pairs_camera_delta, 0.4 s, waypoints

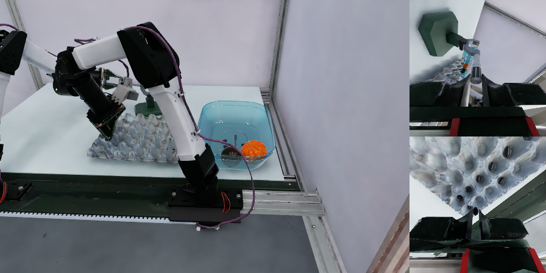R -297 -6 873, 29 62 73, 67 42 -62, 12. L -322 -213 1100, 94 8 33, 16 -96 -21, 24. Camera 565, 0 -84 -55

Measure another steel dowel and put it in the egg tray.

R: position x=+5 y=+0 z=-1 rotation rx=+0.2 ry=+0.5 rz=-1.0 grip=-12 | L: position x=+0 y=+0 z=+0 rotation rx=+0.2 ry=+0.0 rz=+0.0 grip=-24
